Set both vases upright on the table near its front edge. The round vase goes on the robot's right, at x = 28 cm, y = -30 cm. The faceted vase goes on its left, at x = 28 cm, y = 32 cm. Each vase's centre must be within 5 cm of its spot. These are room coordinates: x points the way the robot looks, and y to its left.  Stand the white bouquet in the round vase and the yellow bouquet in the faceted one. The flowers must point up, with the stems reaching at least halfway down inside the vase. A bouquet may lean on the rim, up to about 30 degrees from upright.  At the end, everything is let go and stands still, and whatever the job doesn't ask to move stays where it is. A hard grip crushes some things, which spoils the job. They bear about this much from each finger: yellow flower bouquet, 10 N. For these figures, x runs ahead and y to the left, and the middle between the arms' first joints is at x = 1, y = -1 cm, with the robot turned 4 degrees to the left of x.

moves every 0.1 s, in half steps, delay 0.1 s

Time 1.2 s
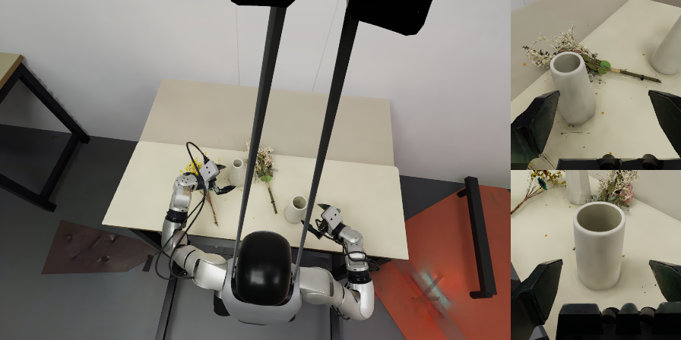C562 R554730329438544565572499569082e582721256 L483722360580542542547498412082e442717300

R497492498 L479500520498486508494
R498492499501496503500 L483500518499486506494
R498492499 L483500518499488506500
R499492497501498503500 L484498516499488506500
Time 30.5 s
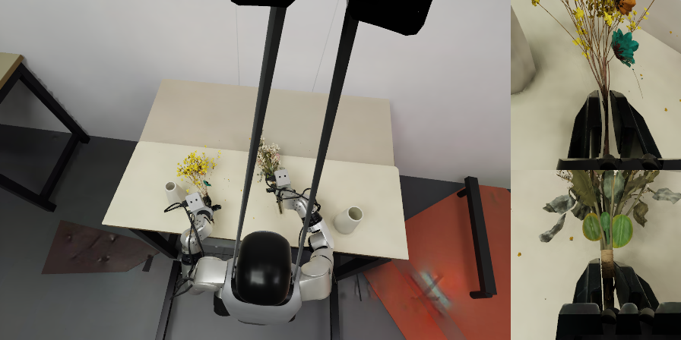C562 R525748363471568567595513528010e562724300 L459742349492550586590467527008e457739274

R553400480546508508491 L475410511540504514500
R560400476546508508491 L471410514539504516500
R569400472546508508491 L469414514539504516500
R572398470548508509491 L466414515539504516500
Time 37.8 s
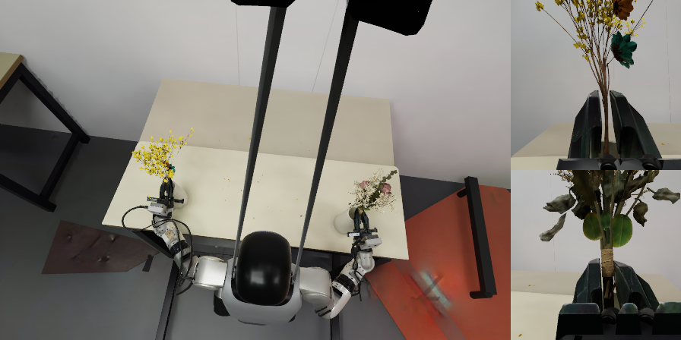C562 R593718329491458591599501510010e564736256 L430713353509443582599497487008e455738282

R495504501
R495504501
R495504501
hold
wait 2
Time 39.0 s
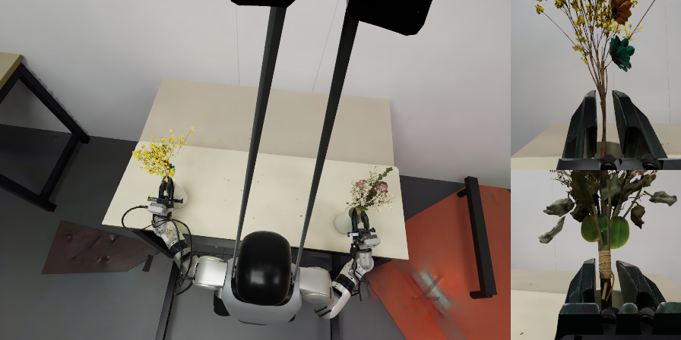C562 R593718329491459591599501511018e564736256 L430713353509443582599497487013e455738283

hold
R500500500500500500540 L500500500498500499540
R500500500500500500540 L500500500500500500540
R500500500500500500540 L500500500500500500540
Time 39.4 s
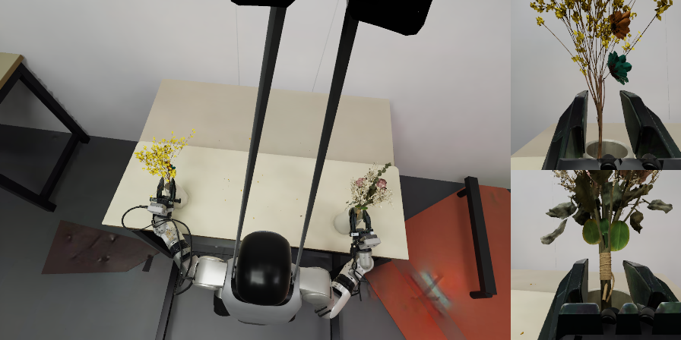C562 R593718329491459591599501511041e564736256 L430713353509443582599497486037e455738283

R500500500500500500525 L500500500500500500530
R500500500500500500513 L498500499500498500517
L500500500500498500506
hold
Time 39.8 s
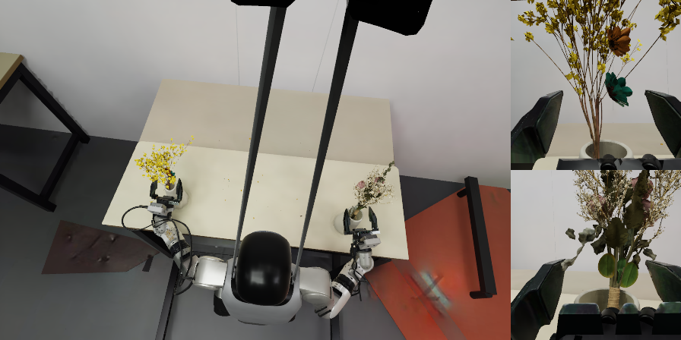C562 R593718329491459591599501511075e564736256 L430713353509443582599496486075e455738283

hold
hold
R503512486 L499514486
R504526472 L498528471
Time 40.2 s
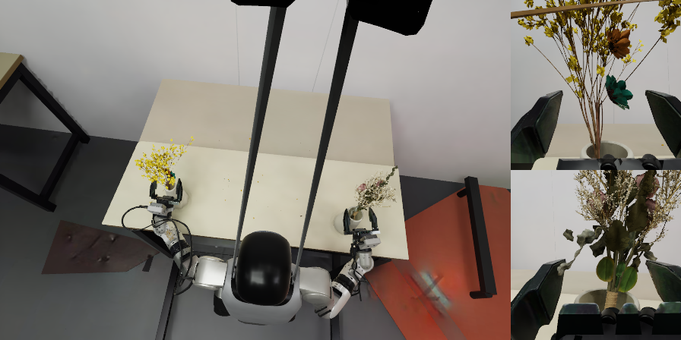C562 R593718329490459591599501511076e564736256 L430713352509443582599496487076e455738282

R508538449 L494538450
R513538434 L488542436
R514530439 L488532440
R514520439 L488522440
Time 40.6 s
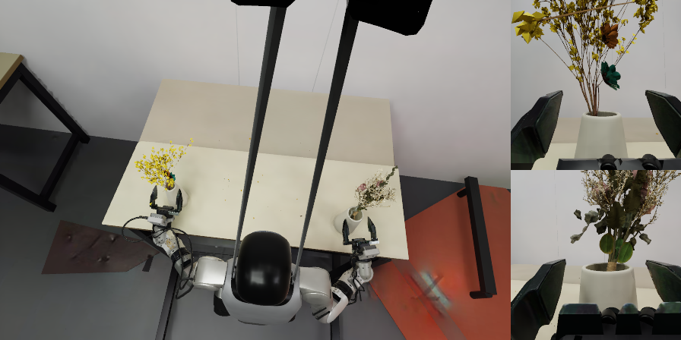C562 R593725321490460591599501512076e561736253 L429720344509444582599497486076e457739277

R512514438 L490516441
R511512440 L492512442
R513508450 L491506451
R511504469 L494504471
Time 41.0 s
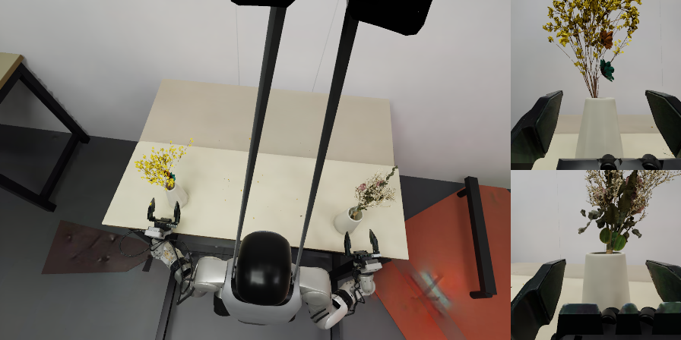C562 R594728311489459591599500512076e560735249 L428723335509444582599497487076e458740271

R509504473 L493504475
R509504473 L494506474
R510504471 L493506473
R510504474 L493504475
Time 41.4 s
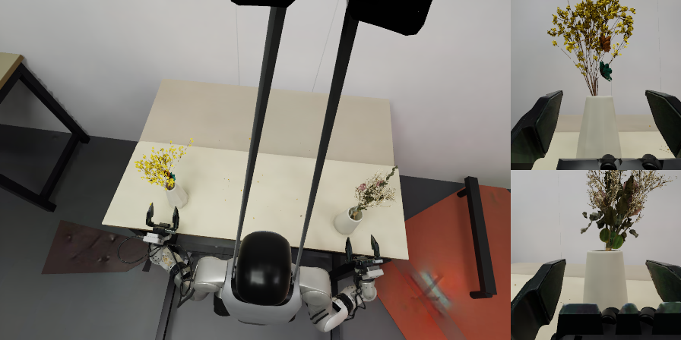C562 R594728307489459590599500512076e560735248 L427723331509443582599497486076e458740268

R509504475 L494504478
R509504475 L494506478
R508504477 L494506478
R507504479e506490485 L495506481
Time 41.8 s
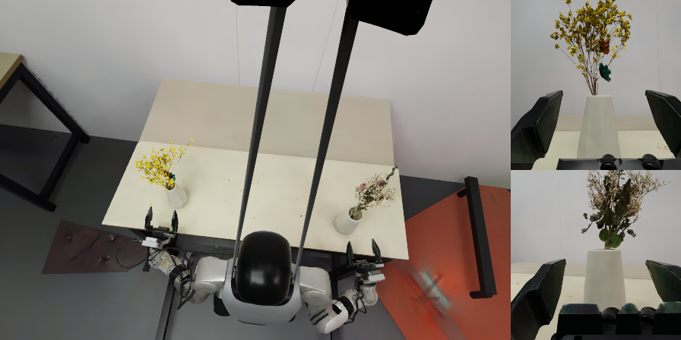C562 R595729304489458590599500512076e560734246 L427724327509443581599497486076e459740267

R506502485e506490485 L496504486
R505502491 L496504491
R505500496 L497504494
R507502495 L496504495
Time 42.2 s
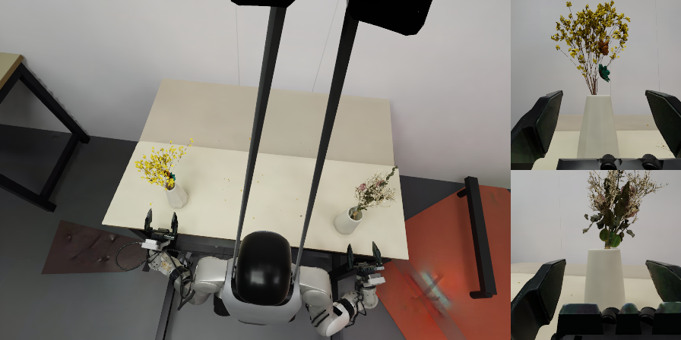C562 R595729302489458590599500512076e560733245 L427724326510442581599497486076e459740266

R507502495 L496504495
R507502495 L494504494
R505500496 L496504495
R505500496 L496504495
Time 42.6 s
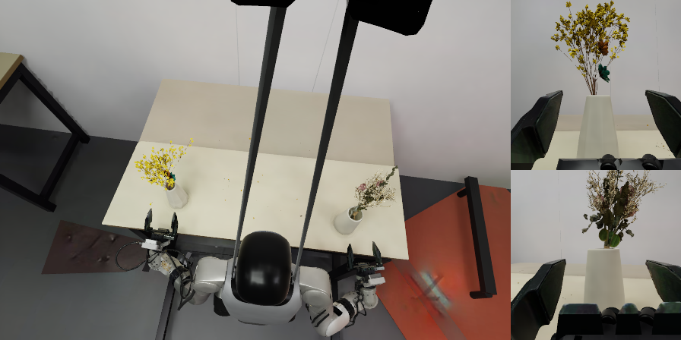C562 R595729302490458590599501512076e560733245 L427724326510442581599497486076e459740266

R505500496 L496504495
R505500496 L497504494
R505500496 L497504494
R505500496 L496502495
R504500498 L496502495
L498504496
L497504498
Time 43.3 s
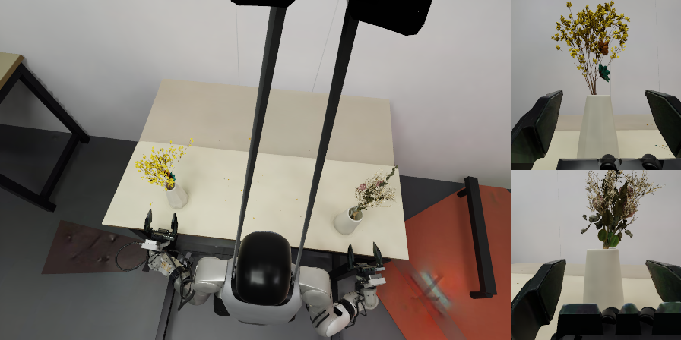C562 R595729302490458590599501511076e560733245 L427724326509443581599497486076e459740266

L497504498
L496504495
L498502496
L498502496
L497502498
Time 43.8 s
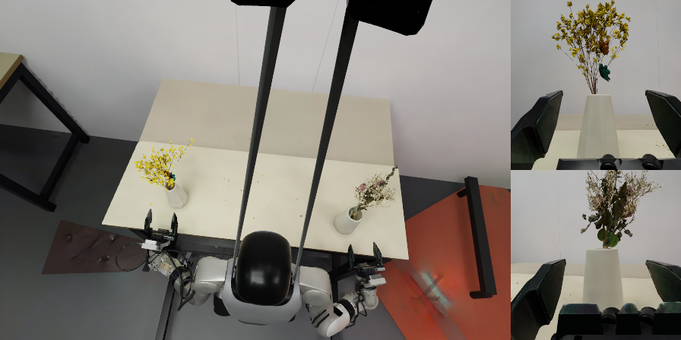C562 R595729302490458590599501511076e560733245 L427724326509443581599497487076e459740266

L497502498
L498502496
L498502496
L498502496
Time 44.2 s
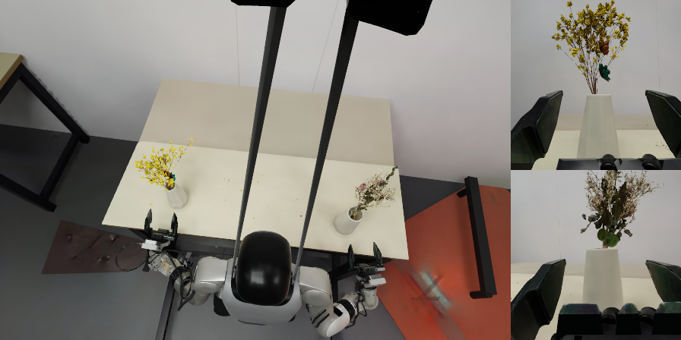C562 R595729302490458590599501511076e560733245 L427724326509443581599497486076e459740265

L498502496
L497502498
L497502498
L497502498
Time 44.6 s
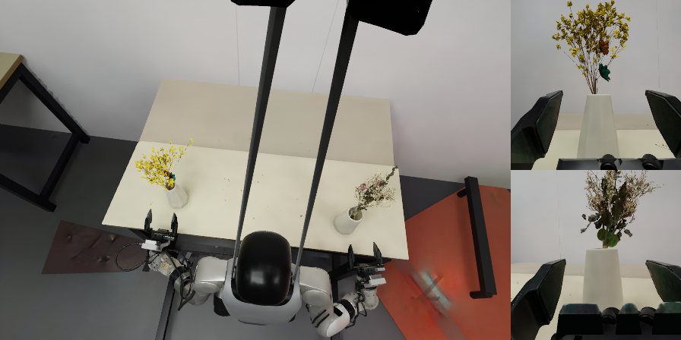C562 R595729302490458590599501511076e560733245 L427724326509443581599497487076e459740265

L497502498
L497502498
L497502498
done
